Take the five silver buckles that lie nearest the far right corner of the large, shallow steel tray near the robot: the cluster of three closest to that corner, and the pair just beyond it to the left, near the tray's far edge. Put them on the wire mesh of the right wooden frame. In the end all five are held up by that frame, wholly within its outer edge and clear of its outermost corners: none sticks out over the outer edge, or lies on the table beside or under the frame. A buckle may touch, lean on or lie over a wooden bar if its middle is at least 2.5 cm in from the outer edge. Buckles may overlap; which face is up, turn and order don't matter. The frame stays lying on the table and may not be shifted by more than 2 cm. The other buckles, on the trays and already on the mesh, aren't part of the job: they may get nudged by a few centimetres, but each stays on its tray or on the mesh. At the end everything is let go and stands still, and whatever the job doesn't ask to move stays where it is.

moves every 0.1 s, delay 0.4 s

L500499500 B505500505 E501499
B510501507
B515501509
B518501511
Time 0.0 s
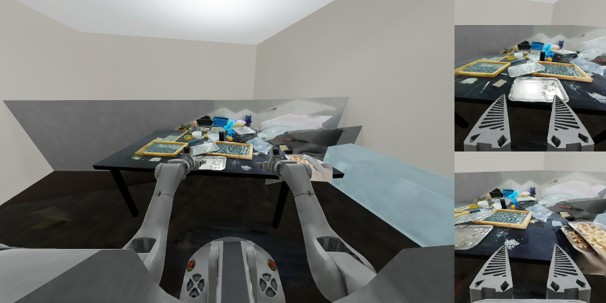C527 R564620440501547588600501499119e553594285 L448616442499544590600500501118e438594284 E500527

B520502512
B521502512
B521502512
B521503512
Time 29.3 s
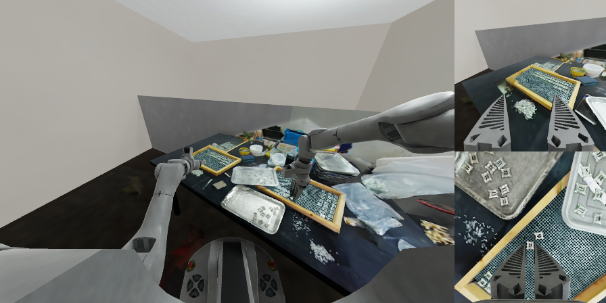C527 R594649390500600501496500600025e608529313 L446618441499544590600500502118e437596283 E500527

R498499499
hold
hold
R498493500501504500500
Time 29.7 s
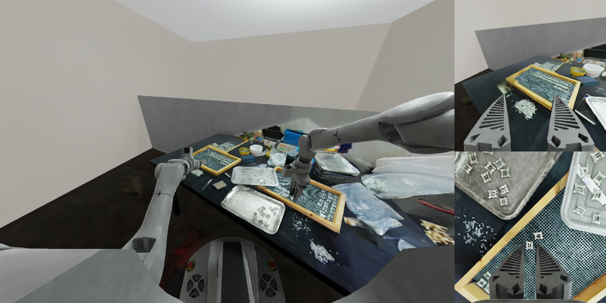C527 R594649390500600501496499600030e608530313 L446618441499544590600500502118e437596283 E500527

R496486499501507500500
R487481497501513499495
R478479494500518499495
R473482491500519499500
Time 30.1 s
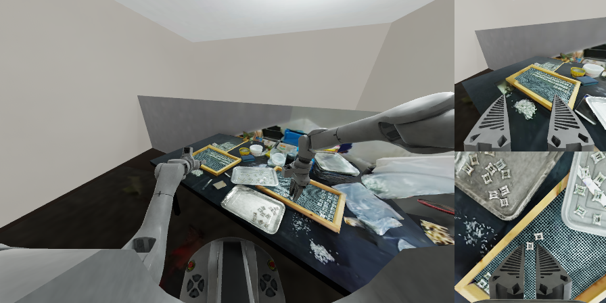C527 R593649389499600500498500600030e608528313 L446618441499544590600500502118e437596283 E500527

R471487490501518499500
R481493492501512499500
R481497491500512499500
R473498489500516499500
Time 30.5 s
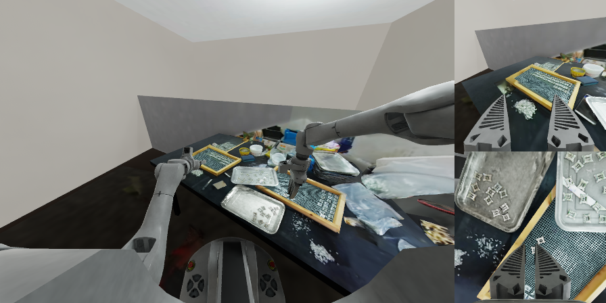C527 R584641386499600500521500598025e608524313 L446618441499544590600500502118e437596283 E500527

R481501489499511499500
R483505487499512498500
R476505488500516499500
R485507487499511499500
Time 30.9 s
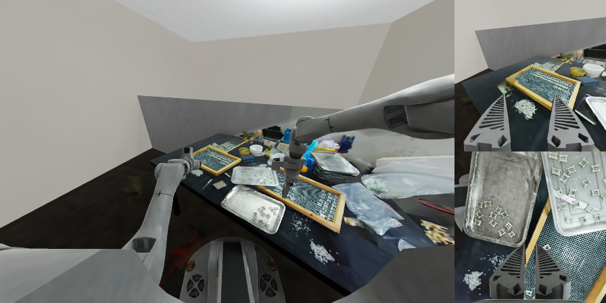C527 R574639383499600502539499592025e606523314 L446618441499544590600500502118e437596283 E500527

R490510488498512498500
R486509490499515499500
R494509491499511498500
R498511491498512498500e494505503
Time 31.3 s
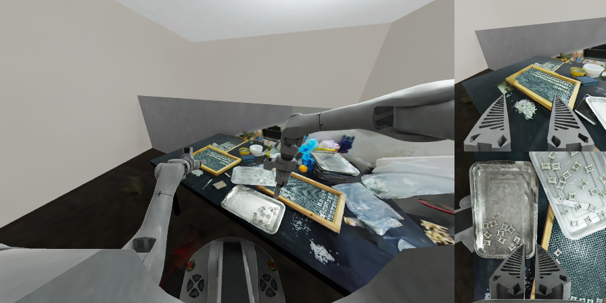C527 R564639379499600502557499582025e602527317 L446618441499544590600500502118e437596283 E500527

R494509494499515499500e494500504
R496504501501511499500
R499504502501511499500
R499506500500513499500
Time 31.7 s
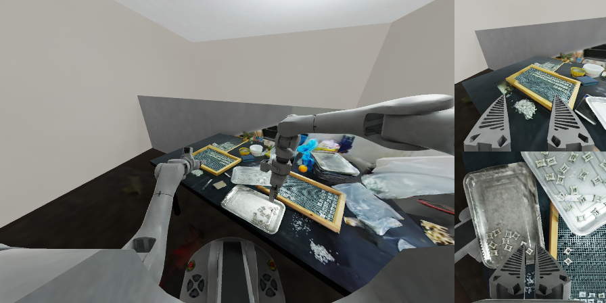C527 R559641376500600501570500571025e600532318 L446618441499544590600500502118e437596283 E500527

R500507500500512499500e499493501
R501508499500512499500e500490501
R499502506502513499500
R501501505502508499500
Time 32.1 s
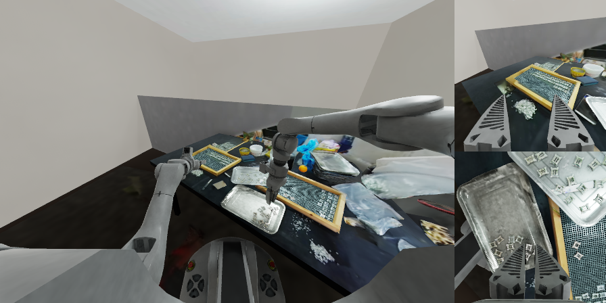C527 R556643375499600500582500557025e598532319 L446618441499544590600500502118e437596283 E500527

R503502503
R503504501
R504504500
R504503499e498496501
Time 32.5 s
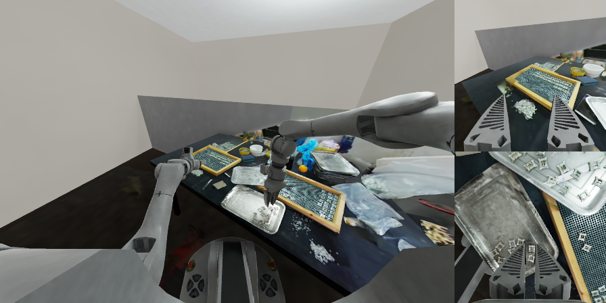C527 R555646375500600500591500541025e598531319 L446618441499544590600500502118e437596283 E500527

R504502500e498496502
R501498502
hold
hold
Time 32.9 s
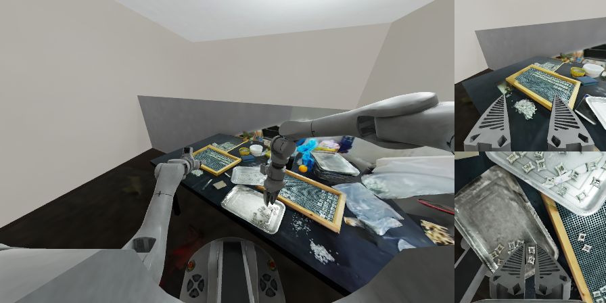C527 R555647374500600500592500540025e598531319 L446618441499544590600500502118e437596283 E500527

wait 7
R500503501
R501506502
R501506501
R500506500
R500506500
R499506500e495498503
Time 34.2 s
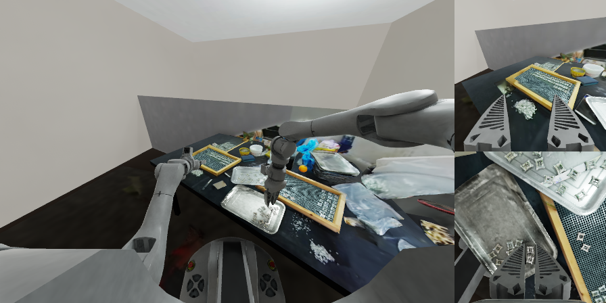C527 R556647375500600501592499540025e598530319 L446618441499544590600500502118e437596283 E500527

R499505500e495496503
R498500503
R498500502
R499501500
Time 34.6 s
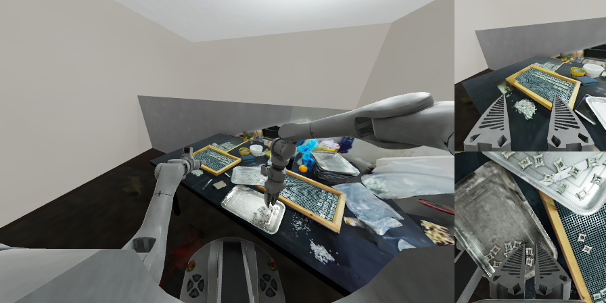C527 R557649375500600500592499540025e598531320 L446618441499544590600500502118e437596283 E500527

hold
R500501500500500499495
R500501500500500499495
R499501500500500500490
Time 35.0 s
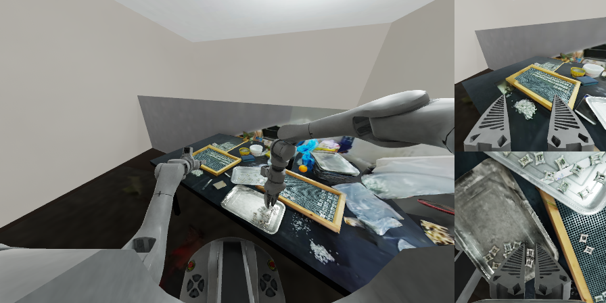C527 R556650375500600501592499540025e597530320 L446618441499544590600500502118e437596283 E500527

R500501500499500500490
R500501499499500500491
R500501498500499500495
R500501499500499500495
R504490500500499500495
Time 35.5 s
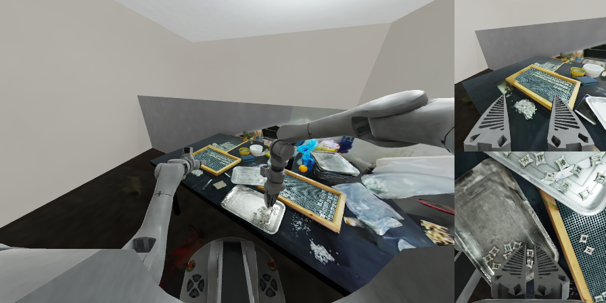C527 R556650376501600501592499540017e597530320 L446618441499544590600500502118e437596283 E500527

R507480501500498500505
R523473508500493500500
R536472512500487500500
R539480511500488500500
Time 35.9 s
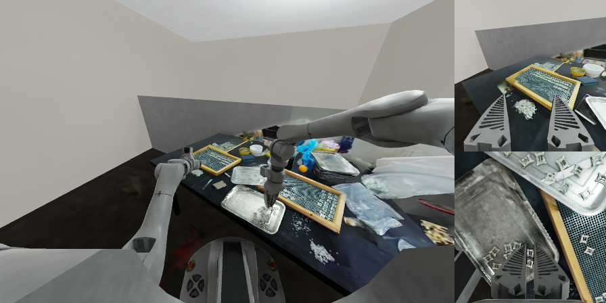C527 R556650375501600501591499541017e597529320 L446618441499544590600500502118e437596283 E500527

R535489509499490500500
R530492507499492501500e507485495
R532497508500492501500e507485495
R531496516502490500500
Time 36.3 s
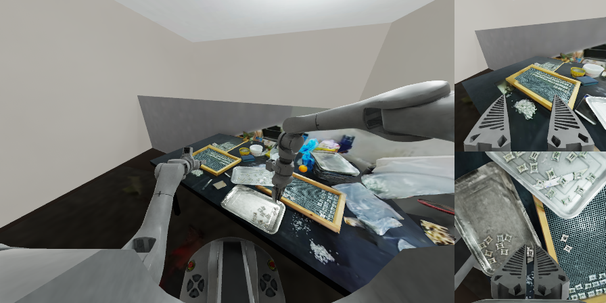C527 R569641379502600501584498555017e601525318 L446618441499544590600500502118e437596283 E500527

R527499513501490500500
R525504511501490501500
R521506509501490501500
R517506507500492500500
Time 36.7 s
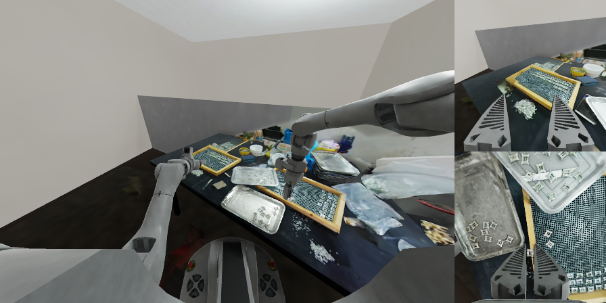C527 R581640381501600500576499565017e604522316 L446618441499544590600500502118e437596283 E500527

R512506506500491500500
R509508504500490500500
R507508502500492500500
R505505501500495500500
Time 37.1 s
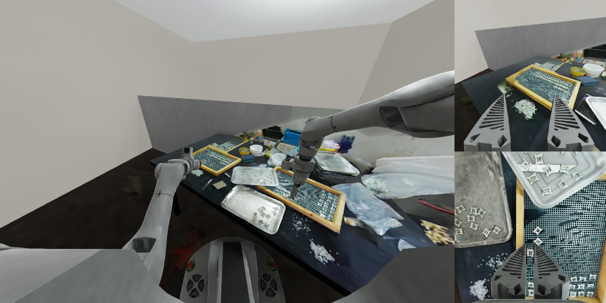C527 R592643385501600501565499576017e606521314 L446618441499544590600500502118e437596283 E500527

R504505500500495500500
R504506501500495500500
R503506500499494500500
R503504500499496500500
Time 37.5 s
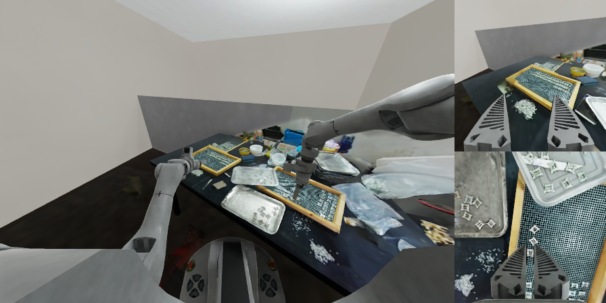C527 R594645386501600501555498583017e607522314 L446618441499544590600500502118e437596283 E500527

R502504500
R503505500
R503504500500500499515
R502502500500500499515
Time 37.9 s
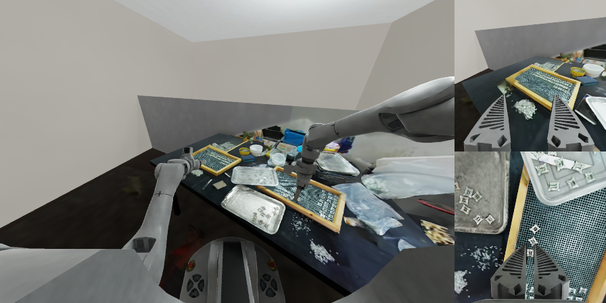C527 R595647386500600501549499587017e607523314 L446618441499544590600500502118e437596283 E500527

R501500500500500500510
hold
hold
hold
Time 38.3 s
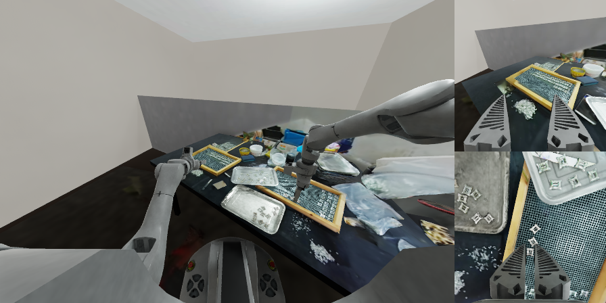C527 R595649386500600501549499587026e607524314 L446618441499544590600500502118e437596283 E500527

R498490499500498499500
R494479497500495500500
R479472490500491500500
R467470483501487500500
R465478483501487500500
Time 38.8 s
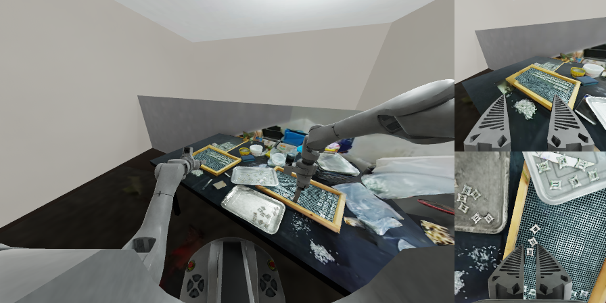C527 R595648386501600501548499588031e607522313 L446618441499544590600500502118e437596283 E500527

R469486485501490500500
R471492485500491500500e502494497
R470496484500491500500e501498499
R469501482500491500500
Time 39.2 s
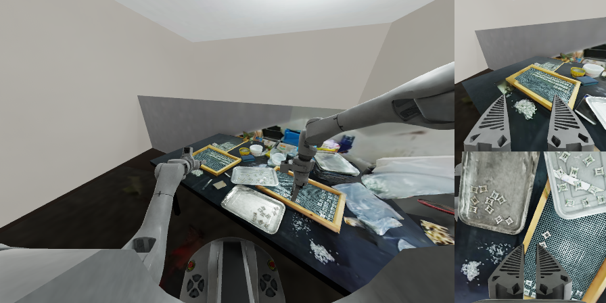C527 R585640380500600500535499594031e609515312 L446618441499544590600500502118e437596283 E500527

R471503483500490500500
R473504486501489500500
R476506490501490500500
R479506492500491501500
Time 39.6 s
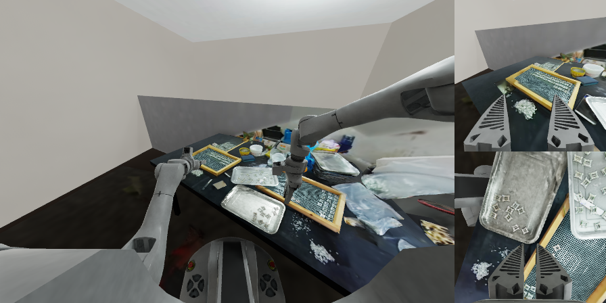C527 R573638373500600500522499598031e609512311 L446618441499544590600500502118e437596283 E500527

R488504496500494501500
R491505496500494500500
R491507496500492500500
R492509495500491500500
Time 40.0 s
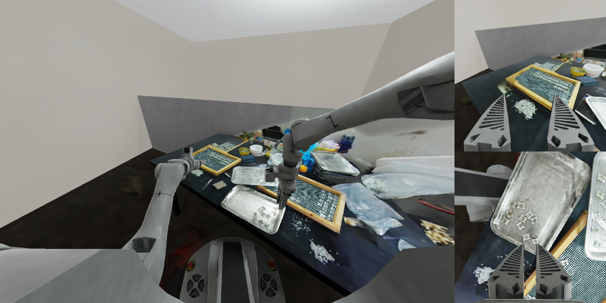C527 R563640367500600501507499600031e607511312 L446618441499544590600500502118e437596283 E500527

R495506495500494500500
R496505496500495500500
R497506498500494500500
R497507498500494500500
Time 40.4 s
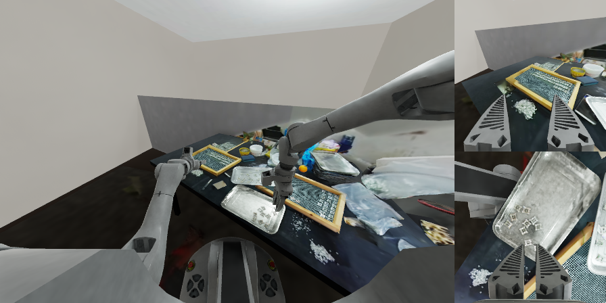C527 R560643366500600501497499600031e606512313 L446618441499544590600500502118e437596283 E500527

R497505498500496500500e501506500
R498505498e502507500
R499506498
R499503499
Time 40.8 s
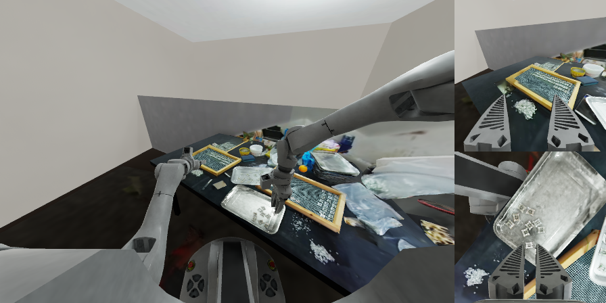C527 R559645365500600502489498599031e606513314 L446618441499544590600500502118e437596283 E500527

hold
R499499502
R499499502
R499499502
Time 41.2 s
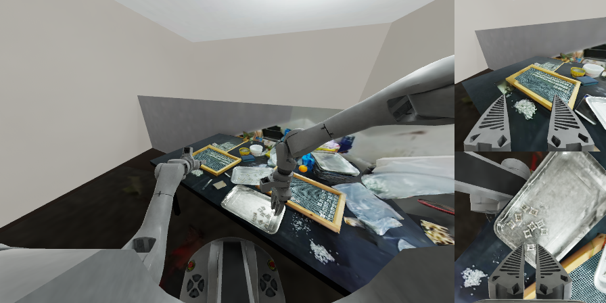C527 R558647363500600501487499599031e606514314 L446618441499544590600500502118e437596283 E500527

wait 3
R500503500499502500500
R500506501499505501500
R500506499499505501500
R500505498
R499505499
